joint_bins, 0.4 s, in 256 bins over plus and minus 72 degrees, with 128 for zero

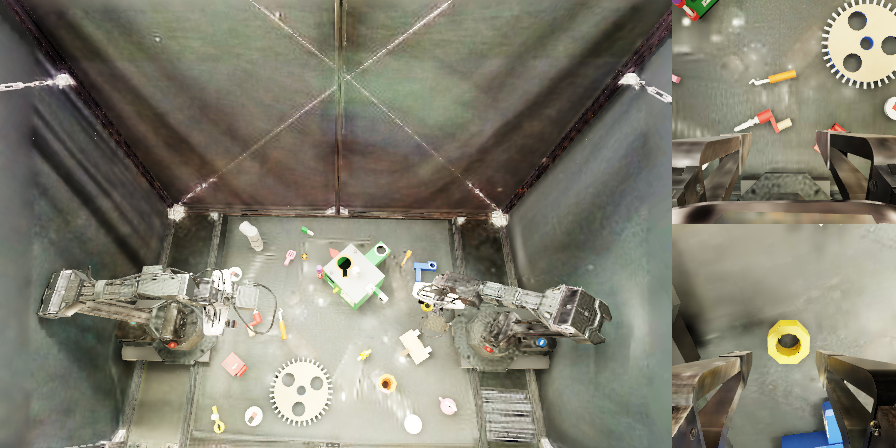R joints -32 -18 59 2 50 -108, 96 -305 50, -2 0 -100, 25 97 -1, 47. L joints 0 -38 27 0 83 0, 4 254 273, 1 -29 -96, -100 -1 0, 51. Camera -223 0 1250, 44 0 -90, 2 -100 1

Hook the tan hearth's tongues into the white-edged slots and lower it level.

128 128 128 128 128 128 212 128 128 128 128 128 128 221
